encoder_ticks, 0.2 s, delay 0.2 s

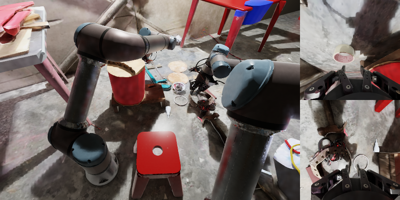R joints 102 -57 83 -112 -76 -15, 608 26 79, -11 21 -97, -45 86 24, 32. L joints 85 -48 66 -66 -68 -157, 582 497 105, -60 44 -67, -59 -81 0, 56. Camera -123 6 733, 62 28 -73, 42 -91 0
3212,1402,2993,772,1180,1878,32,3018,1507,2799,1302,1279,262,56

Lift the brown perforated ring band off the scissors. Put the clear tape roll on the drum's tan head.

3214,1406,2995,767,1180,1879,32,3025,1515,2812,1285,1275,259,55
